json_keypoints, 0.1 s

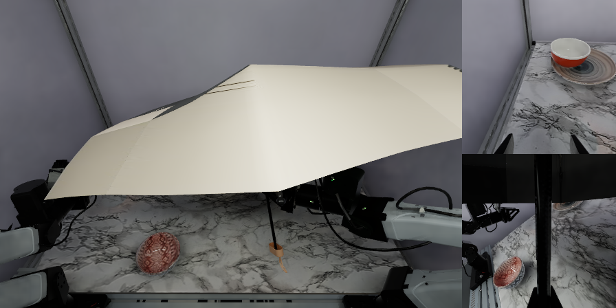R 221 -89 233, 40 90 -17, 79 -43 -44, 8. L 309 473 130, 94 14 -31, 14 -99 -2, 50. Camera -166 5 668, 77 -2 -64, 0 -100 2
{"right": {"points": [173.9, -197.4, 253.3, 210.6, -83.2, 238.9, 232.3, -95.0, 226.7]}, "left": {"points": [196.1, 456.1, 167.4, 313.9, 438.6, 129.3, 303.9, 507.9, 131.1]}}

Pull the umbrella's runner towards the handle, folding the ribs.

{"right": {"points": [196.1, -196.3, 325.9, 227.8, -80.9, 312.9, 243.8, -88.1, 303.2]}, "left": {"points": [156.5, 442.1, 160.0, 256.2, 383.3, 113.0, 271.8, 451.2, 112.7]}}
